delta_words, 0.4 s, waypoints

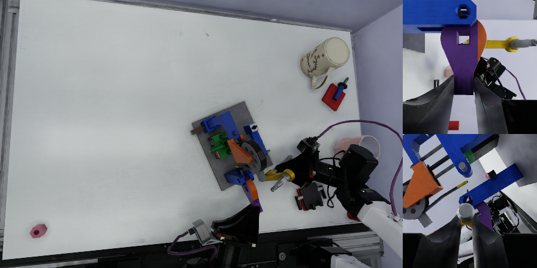R 362 586 -18, -90 30 32, 9 84 -54, 12. L 274 586 -120, 25 0 97, 0 -100 0, 24. Camera 700, 23 97 12, 97 -23 0

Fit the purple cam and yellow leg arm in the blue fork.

R right 0 tipaway 0 close 12 L left 6 away 15 tipaway 0 close 24
